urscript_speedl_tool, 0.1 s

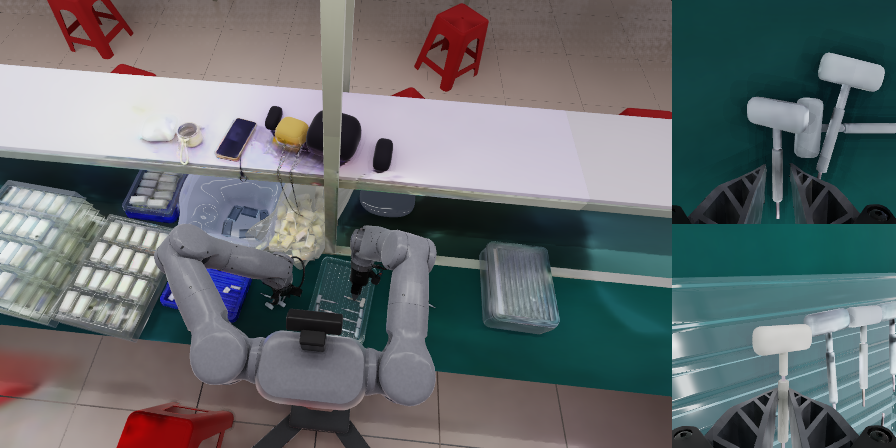R 89 1310 405, -13 85 -51, -27 -53 -81, 4. L -168 1317 425, 0 100 1, -94 0 34, 14. Camera 1334, 1 88 48, 100 -1 0

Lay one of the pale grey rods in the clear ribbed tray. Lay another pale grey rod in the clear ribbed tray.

speedl(in_tool([0.001, 0.006, -0.004, -0.04, 0.02, 0.02]), a=5) # right
rq_move(195) # right
speedl(in_tool([0.000, 0.000, 0.000, 0.00, 0.00, 0.00]), a=5) # left
rq_move(255) # left
